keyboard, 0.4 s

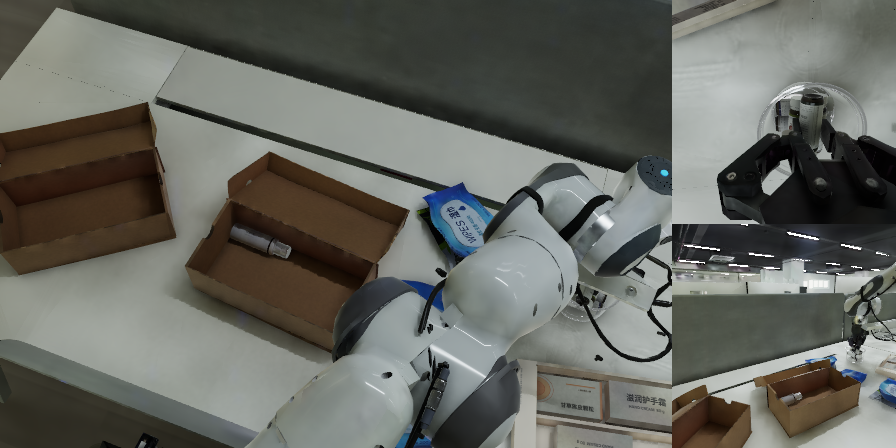R 438 1189 574, 0 100 0, -88 0 47, 24. Camera 1253, 0 86 50, 100 0 0

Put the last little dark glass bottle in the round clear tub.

> z10
